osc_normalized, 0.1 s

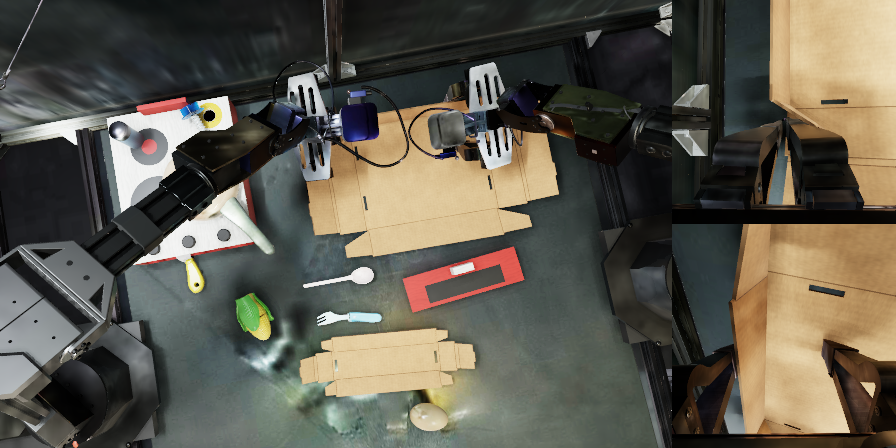R 316 -183 24, 25 29 -92, -96 -6 -28, 63. L 339 10 41, 22 -50 -84, -97 2 -26, 0. Camera 131 54 767, 7 -2 -100, -19 -98 0

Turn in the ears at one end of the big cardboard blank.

[0.000, 0.000, 0.000, 0.000, 0.000, 0.000, -0.98, -0.017, -0.005, 0.001, 0.000, 0.000, 0.000, 1.00]
